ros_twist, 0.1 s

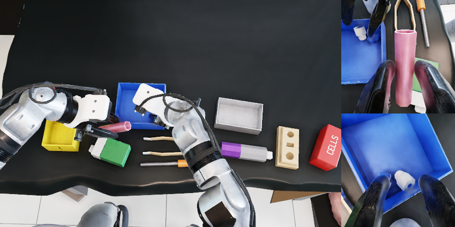R 374 43 48, 35 49 -80, 93 -26 24, 31. L 284 116 102, 13 -65 -75, -99 -16 -3, 20. Camera 91 -61 740, 37 9 -92, 24 -97 0

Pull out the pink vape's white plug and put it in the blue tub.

right_twist: {linear: {x: -0.018, y: 0.012, z: 0.039}, angular: {x: 0.01, y: 0.00, z: 0.08}}
right_gripper: {position: 0.032}
left_twist: {linear: {x: -0.009, y: 0.045, z: 0.009}, angular: {x: 0.06, y: 0.09, z: 0.16}}
left_gripper: {position: 0.009}
